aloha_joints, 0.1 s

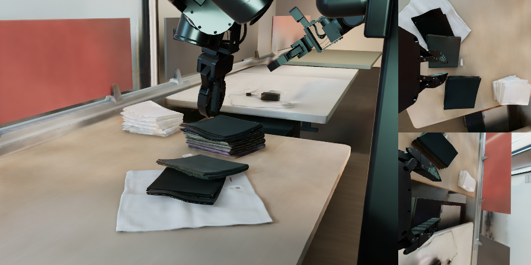R joints 63 -24 -28 -131 -31 16 10, 265 -384 213, 81 10 -58, 12 -99 0, 105. L joints -20 48 -52 -122 113 42 69, 274 94 158, 18 -20 -96, -21 -96 16, 30. Camera -179 1084 406, 42 -86 -27, -90 -44 1
[-0.350, 0.843, -0.916, -2.132, 1.966, 0.724, 1.200, 0.28, 1.092, -0.411, -0.481, -2.292, -0.533, 0.272, 0.177, 1.00]

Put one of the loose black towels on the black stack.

[-0.255, 0.844, -0.945, -2.051, 1.786, 0.682, 1.010, 0.29, 1.092, -0.411, -0.481, -2.292, -0.533, 0.272, 0.177, 1.00]
